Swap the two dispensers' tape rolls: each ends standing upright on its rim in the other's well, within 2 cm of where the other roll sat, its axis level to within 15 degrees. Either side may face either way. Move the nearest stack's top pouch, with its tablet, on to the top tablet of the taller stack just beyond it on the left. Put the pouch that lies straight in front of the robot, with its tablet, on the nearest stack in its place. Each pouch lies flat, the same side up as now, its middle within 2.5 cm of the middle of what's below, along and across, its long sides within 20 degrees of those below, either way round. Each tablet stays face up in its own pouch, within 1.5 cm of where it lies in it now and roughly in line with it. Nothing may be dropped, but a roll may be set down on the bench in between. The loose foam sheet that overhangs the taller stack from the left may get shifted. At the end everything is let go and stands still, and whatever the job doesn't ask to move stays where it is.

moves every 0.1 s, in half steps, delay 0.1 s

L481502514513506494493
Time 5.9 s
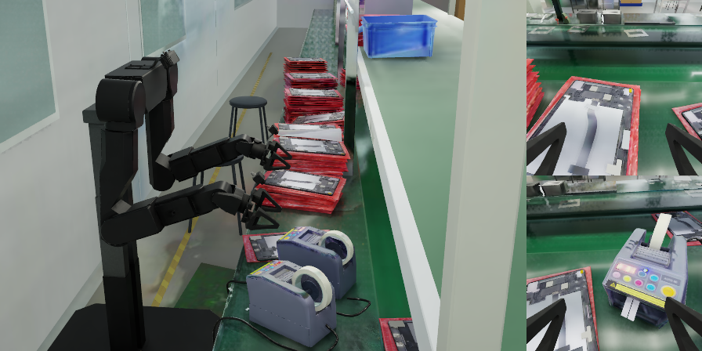C520 R509677641592537491489504401099e391687642 L522674751593535490489500401099e406687777

L463500528527510489493
L447512544537510490489
L446504538537512488494
L452496536535512488490
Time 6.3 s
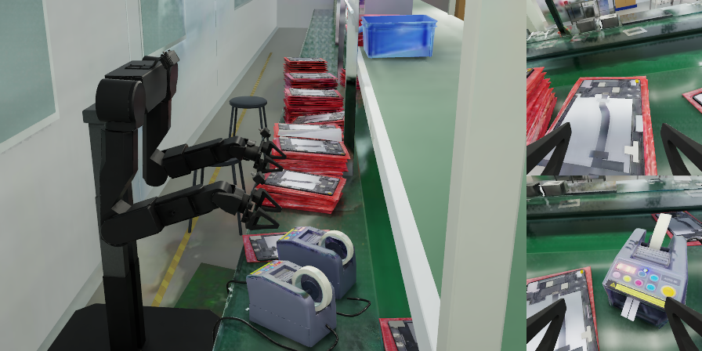C520 R509677641592537491489504401099e391687642 L515676757595530489482521404086e398683786

L452496536535512488493
L450498536535512486489
L449500534535512488493
L450500538535512488490
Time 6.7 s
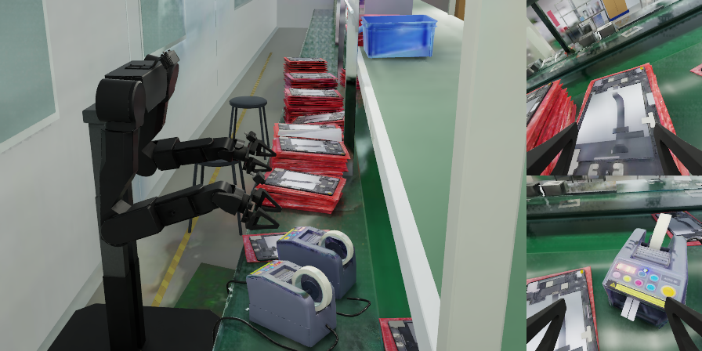C520 R509677641592537491489504401099e391687642 L505678763596525487476545414072e388676799

L452496536535512486494
L452498538535512488489
L452498536533512488493
L452496538535512488489
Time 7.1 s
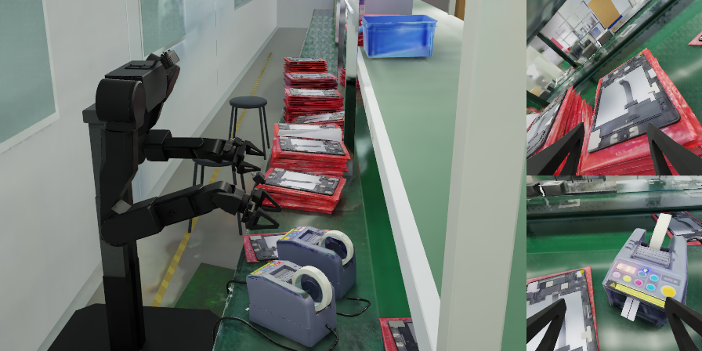C520 R509677641592537491489504401099e391687642 L494679770597520483474569433056e377665809

L452500536533512488494
L457502531535512488490
L463508532535510488493
L473514527533510488490
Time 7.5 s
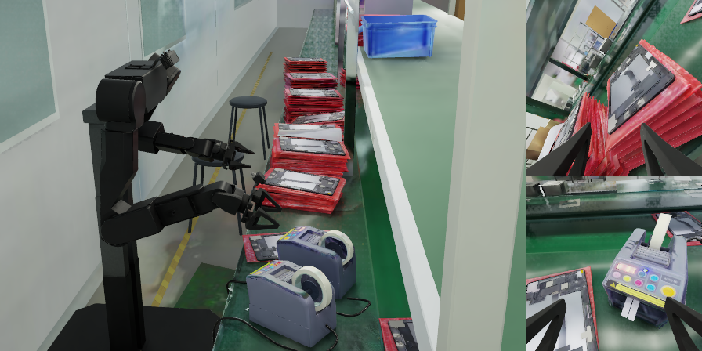C520 R509677641592537491489504401099e391687642 L487678775597514478476584451044e371658814

L481528526533508490494
L492536519535506488491
L500542514535506488494
L507548505529506491491
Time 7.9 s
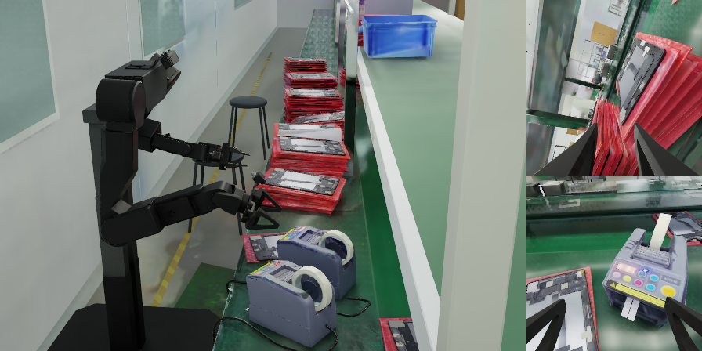C520 R509677641592537491489504401099e391687642 L484683779596511476483596476032e370656816

L514542500523506491495
L520530500517504490500
L516526498515502492495
L512524497511502495494
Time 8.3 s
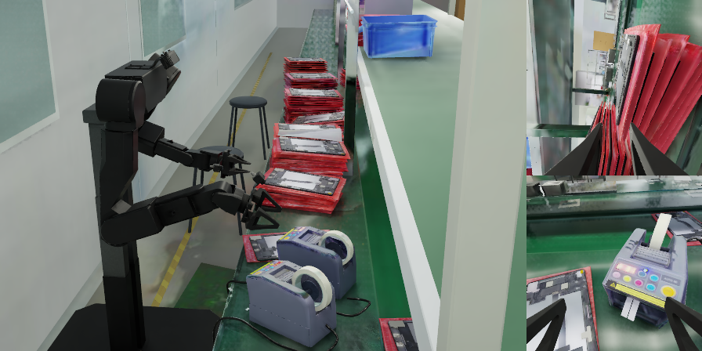C520 R509677641592537491489504401099e391687642 L486690779596509473489599492023e372658815

L509518495509502495500
L512514497509502495500
L512512497508502495500
L512512497509502495500
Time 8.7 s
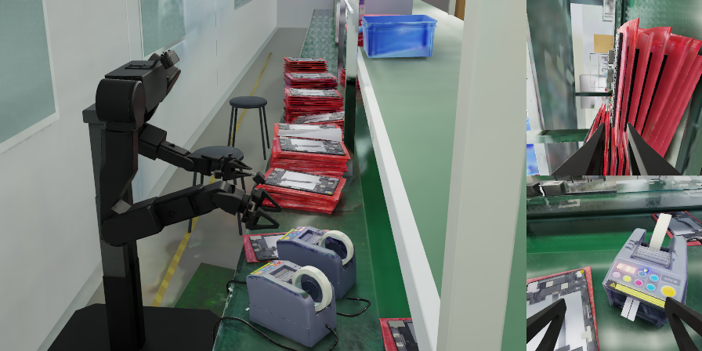C520 R509677641592537491489504401099e391687642 L488693779596508472491600499021e374660814

L510510497508500495500
L508506495
L506502495
L506498495
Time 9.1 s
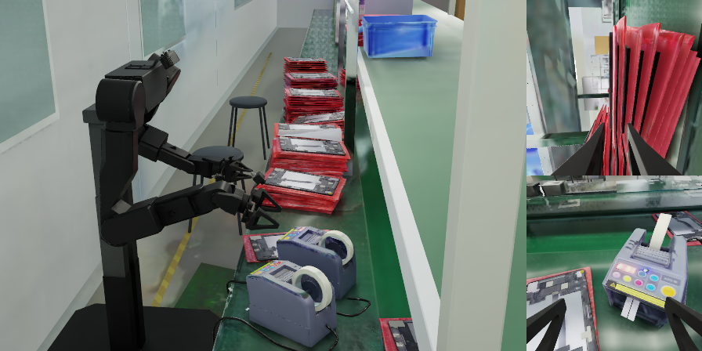C520 R509677641592537491489504401099e391687642 L488695778596508472492600502021e375661814

L506496495
L506496495
L506496495
L506496495
L506496495
L504496498
hold
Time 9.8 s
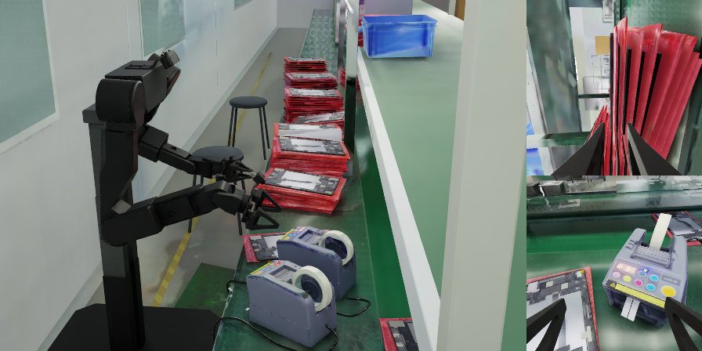C520 R509677641592537491489504401099e391687642 L489694778596507472493600502021e376662814

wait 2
L517500494
L535502490
L547500487
L547502487500500502500
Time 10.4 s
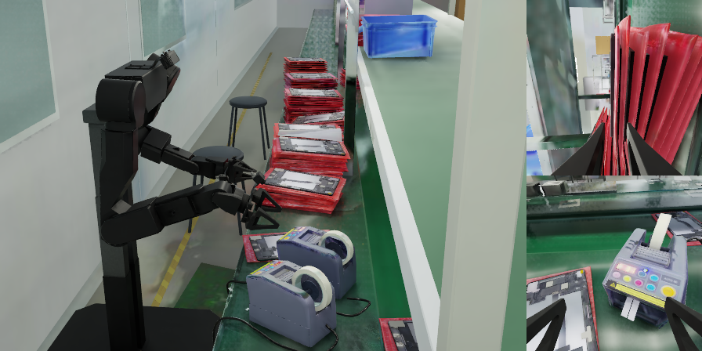C520 R509677641592537491489504401099e391687642 L494694776596506472494600502021e379664813

L533504490
L521500494
L516504496
L516506496
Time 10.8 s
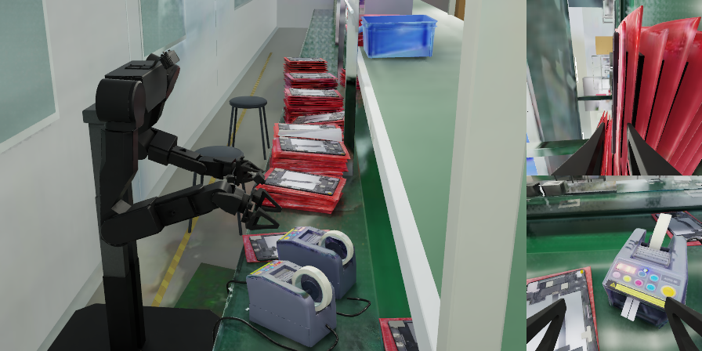C520 R509677641592537491489504401099e391687642 L499694775596508472493600502021e384666812

L512502497
L508502499
L506502499500500500478
L506502499500500500478
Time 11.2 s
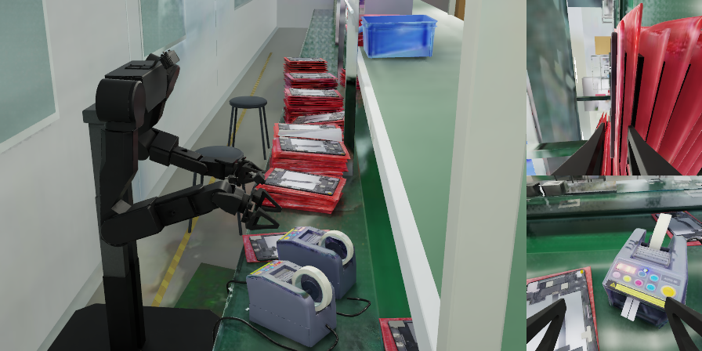C520 R509677641592537491489504401099e391687642 L500696775596509472491600502009e385667812

L506492499500500496491
L506494499
L506496499
L506496499
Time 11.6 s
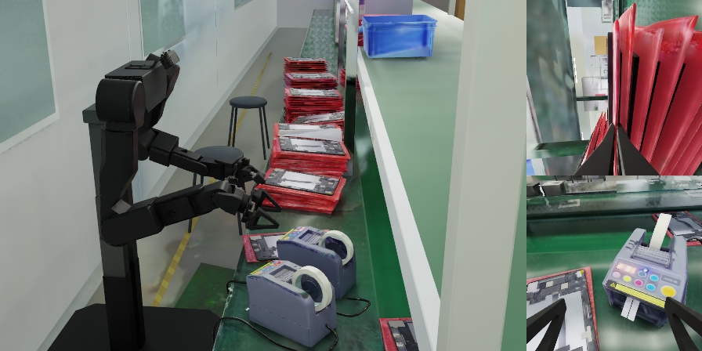C520 R509677641592537491489504401099e391687642 L500695775596508472492600502002e384666812

L506496499
L486494502
L464492504
L446494504
L432498506
L434498505
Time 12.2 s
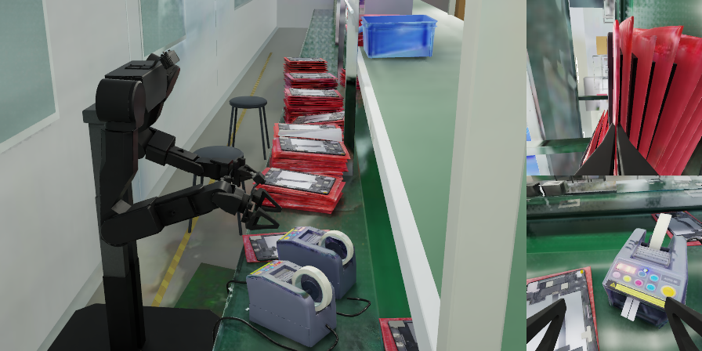C520 R509677641592537491489504401099e391687642 L493694775596507472494600502001e380664813

L436498507
L460498502500500504526
L482498500500500504526
L496494498500502500519
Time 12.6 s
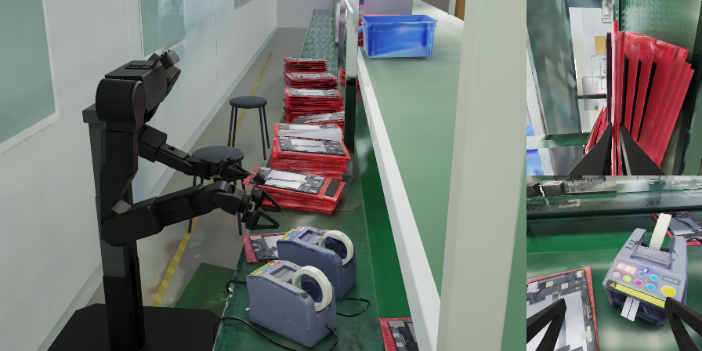C520 R509677641592537491489504401099e391687642 L486695775596508472492600502024e374661813

L496490498
L515494494
L529494489
L537490488
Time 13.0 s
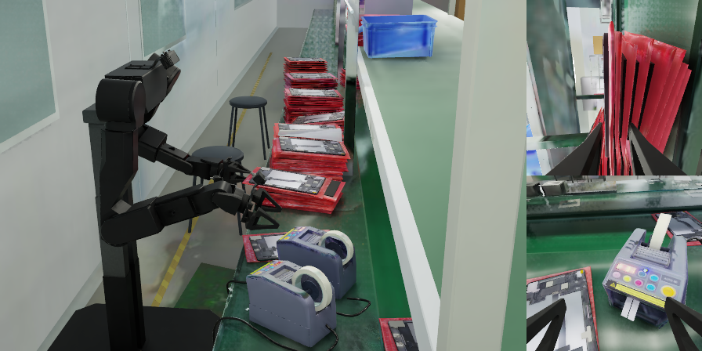C520 R509677641592537491489504401099e391687642 L489694775596508472492600502026e375662813

L521494492
L513500494
L511506495
L517502494
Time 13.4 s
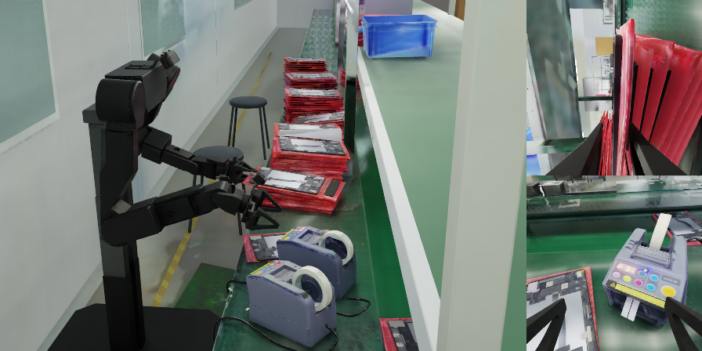C520 R509677641592537491489504401099e391687642 L494693773596507471493600502026e380664813

L513502494
L511504495
L511506495
L514504496
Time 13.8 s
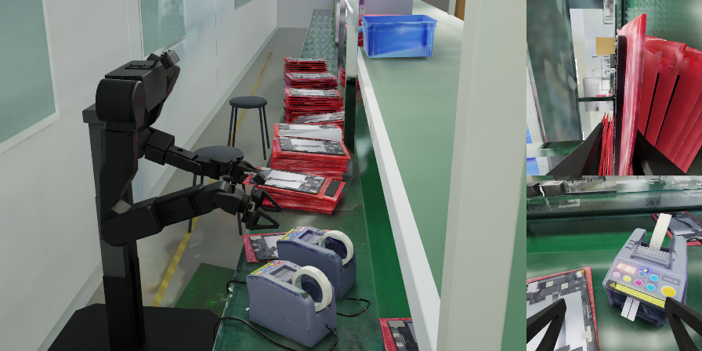C520 R509677641592537491489504401099e391687642 L497693772596507471493600502026e382666812

L508504497
hold
L496504500
L496504500500500502474
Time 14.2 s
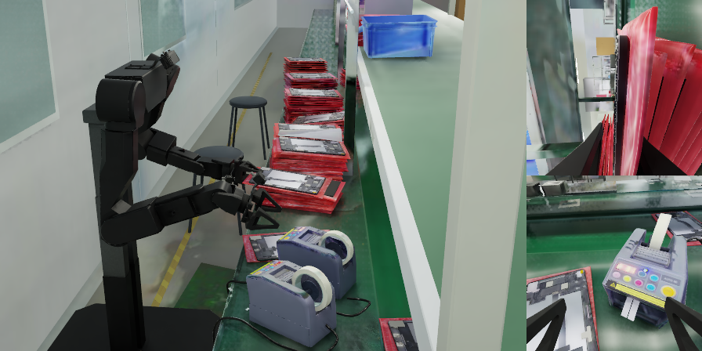C520 R509677641592537491489504401099e391687642 L498693771596507471493600502026e383666812

L498504500500500502474
L498502500500500500487
L498500500500500500491
L498502500500500500491
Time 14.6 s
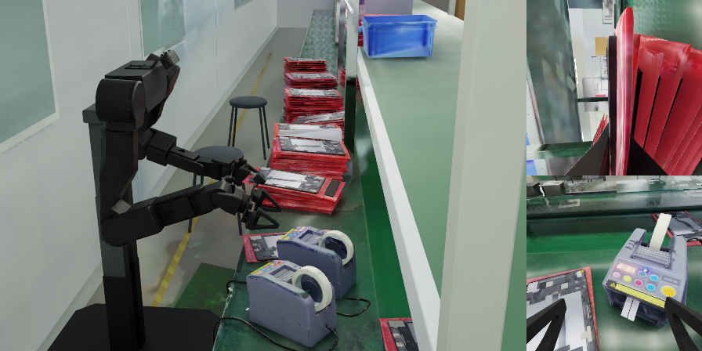C520 R509677641592537491489504401099e391687642 L497694771596507471493600502009e383666812

L498500500500500500491
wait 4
L498486500
L498472500
L498440500499500494491
L498410498497502490491
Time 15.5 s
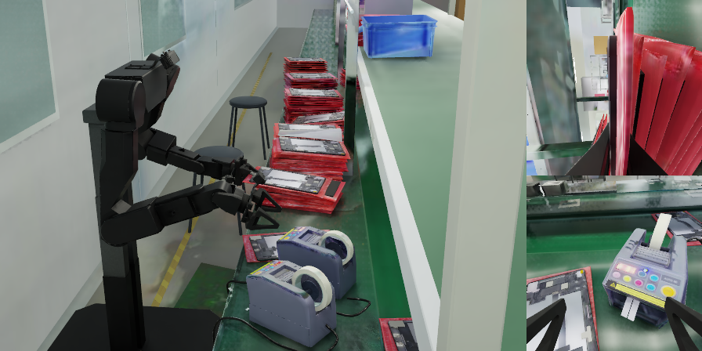C520 R509677641592537491489504401099e391687642 L498692771596509472491600502009e383665813

L498386498496502486491
L502370496498502482492
L509374509498500482492
L513384525498498484492
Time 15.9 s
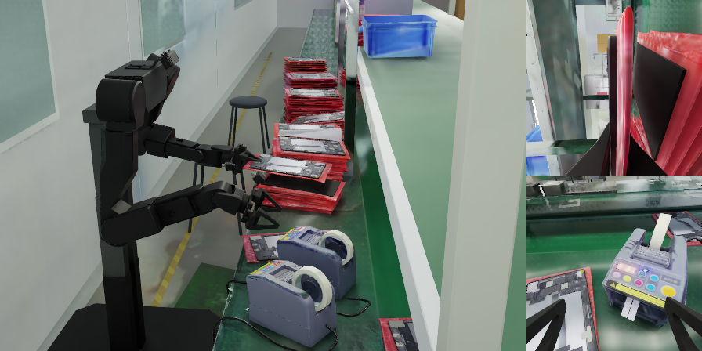C520 R509677641592537491489504401099e391687642 L498676772596504473496600500008e383662817

L518422550501494490492
L521452562501492492492
L521476562502490496492
L524490568504488500492
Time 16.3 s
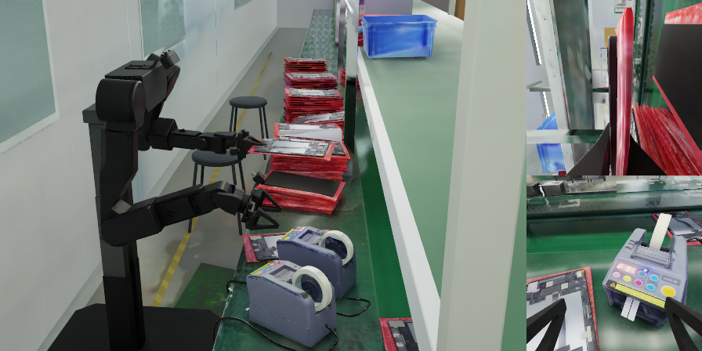C520 R509677641592537491489504401099e391687642 L502667782598501479499600499008e384658821

L528492573504488500492
L530484569504490498492
L532480573504488496492
L532480573504488496492
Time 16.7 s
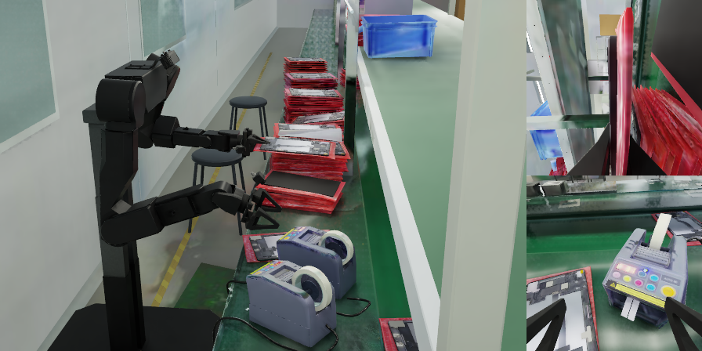C520 R509677641592537491489504401099e391687642 L507669796599504488496600500008e386657823

L532482571502488496492
L532480573502488498492
L532478571504488498492
L530476569506490495492
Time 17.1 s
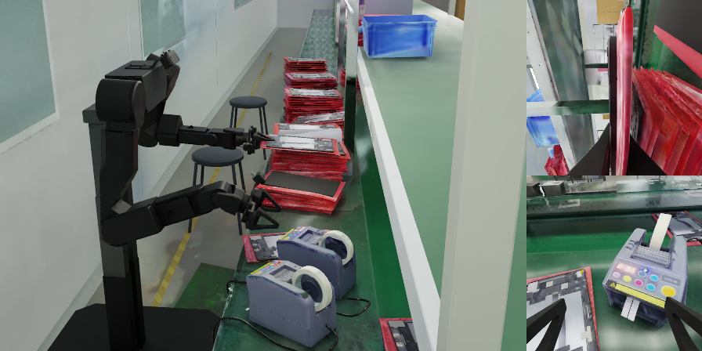C520 R509677641592537491489504401099e391687642 L511671807600506496494600501008e388656825

L521476546501494494492
L518478538502494496492
L518476536502494496492
L520472538501494494492
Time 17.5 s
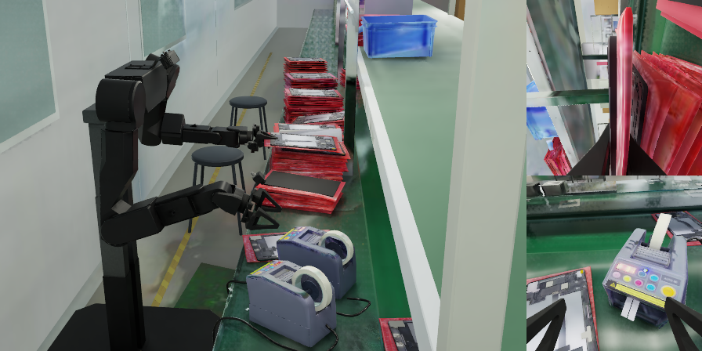C520 R509677641592537491489504401099e391687642 L514671815600507500493600501008e390655826

L518470534501496494492
L515474528501496494492
L515474524503496494492
L515472523503498494492
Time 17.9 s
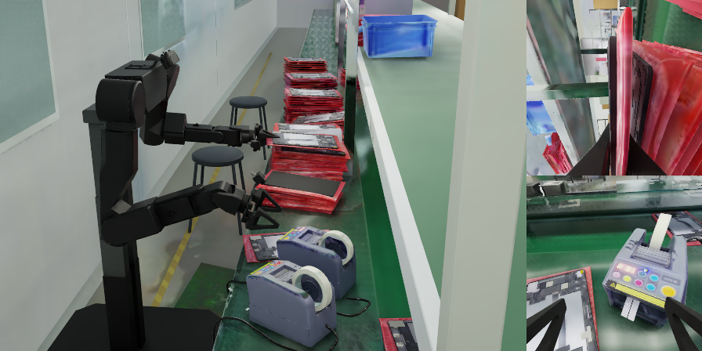C520 R509677641592537491489504401099e391687642 L515672819600508503492600501008e391655826

L514470521501498494492
L515470523503498494492
L512470521501498494492
L510470515501498494492
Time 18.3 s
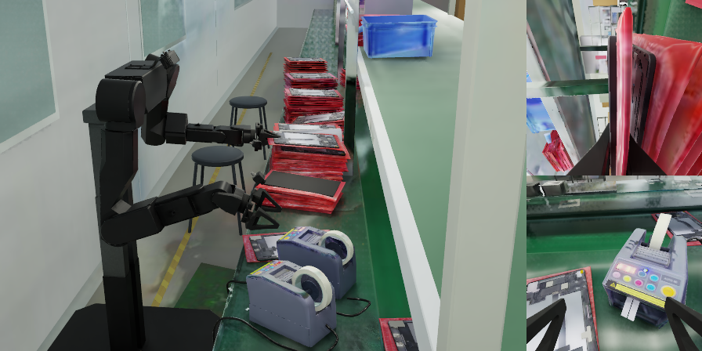C520 R509677641592537491489504401099e391687642 L516672821600508504492600501008e392655827

L509470509501500494492
L509470507501500494492
L509470507501500494492
L509470507501500494492
L509470507501500494492
L509470507501500494492
L509468507501500494492
L509468505501500494492
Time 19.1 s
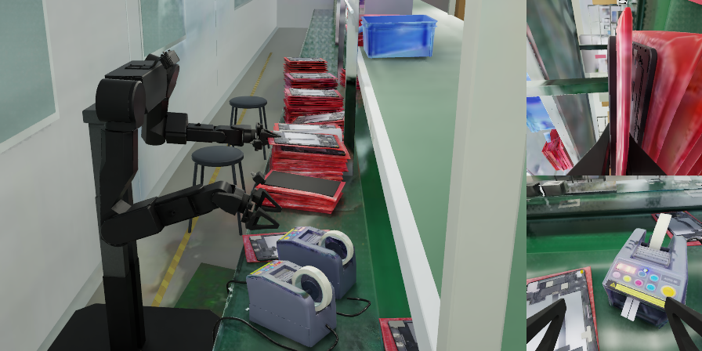C520 R509677641592537491489504401099e391687642 L516672822600508505492600501008e392655827

L506472503503502494492
L504478500
L504480502
L504482502
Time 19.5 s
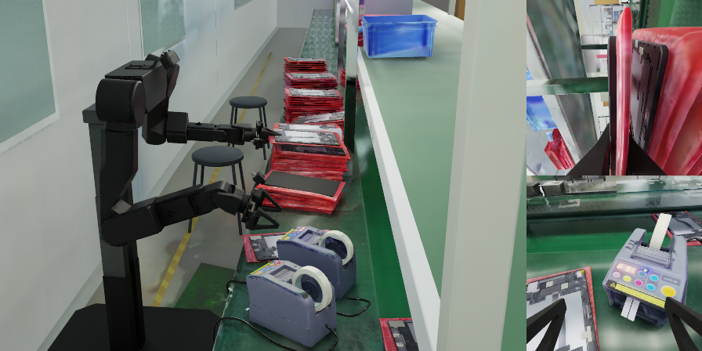C520 R509677641592537491489504401099e391687642 L517670822600507505493600501008e393654827

L504482502
L504482502
L504482502
L504482502
L504484502
L502488502
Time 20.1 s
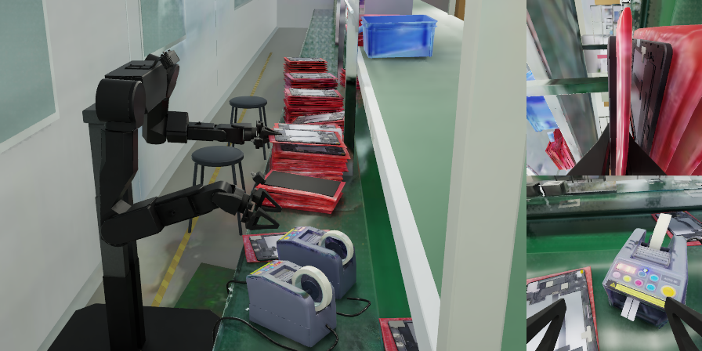C520 R509677641592537491489504401099e391687642 L517669823600506505494600502008e393654827

L502492500
L500496498
L500496498
L500496498
L500496498
L500496498
L500496498
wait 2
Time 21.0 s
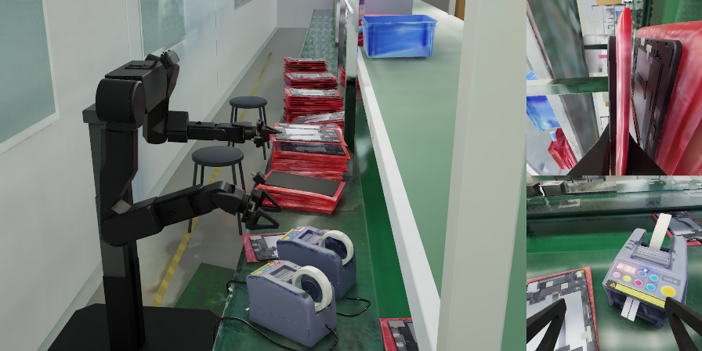C520 R509677641592537491489504401099e391687642 L517668823600505505495600502008e393654828

hold
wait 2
L510526499499500508492
L522552500500500514492
L520554502499498510492
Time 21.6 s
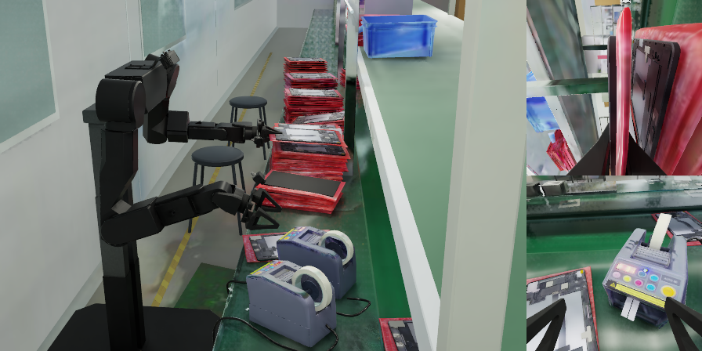C520 R509677641592537491489504401099e391687642 L519670822600508504492600502008e394654828

L507550507499498506492
L497536506
L498528502
L498520500498498516516
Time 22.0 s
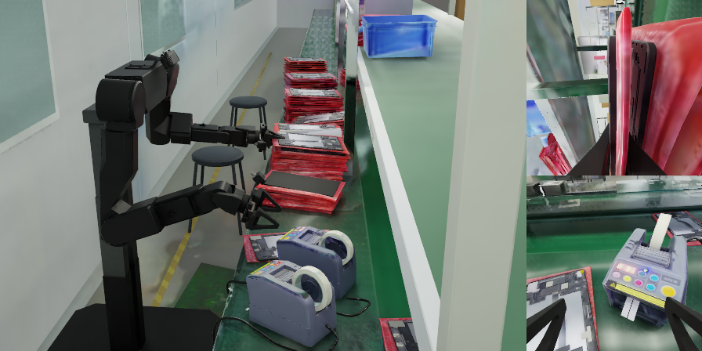C520 R509677641592537491489504401099e391687642 L520674823599509504491600502008e397654828

L498514500497498528516
L498506498498500518513
L494510499501502508500
L466526498
